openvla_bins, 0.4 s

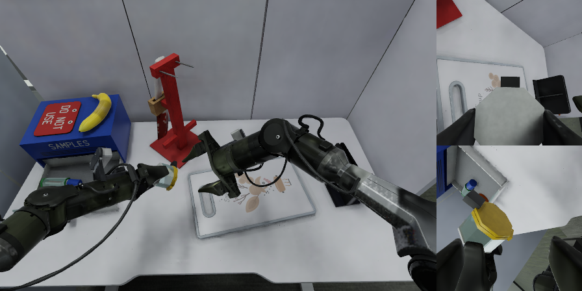R -51 65 535, -73 36 58, 46 89 4, 67. L -140 70 557, 67 -17 72, 60 -46 -66, 52. Camera 699, -2 -63 -78

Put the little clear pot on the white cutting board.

116 123 130 81 129 163 174 128 128 128 128 128 128 116
